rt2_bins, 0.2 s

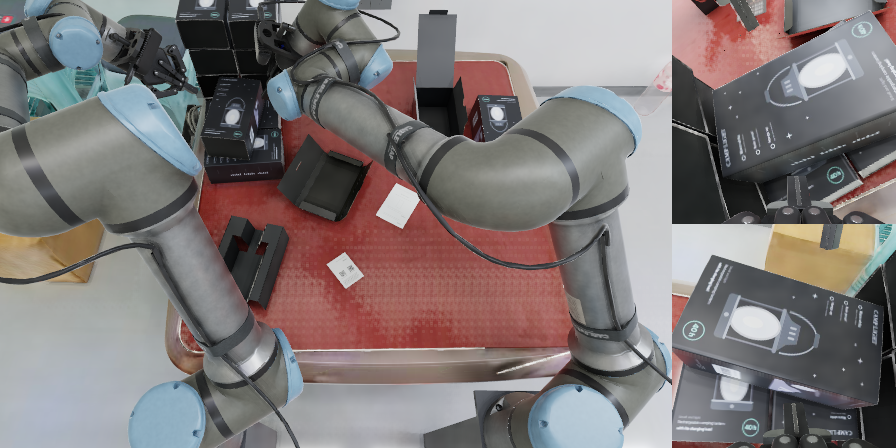R 673 210 181, 6 53 -85, 97 15 16, 0. L 691 383 177, 11 -61 -79, -86 34 -38, 0. Camera -49 54 928, 47 0 -88, 1 -100 0

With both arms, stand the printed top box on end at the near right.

0 127 128 128 128 128 128 255 128 128 128 128 128 128 254
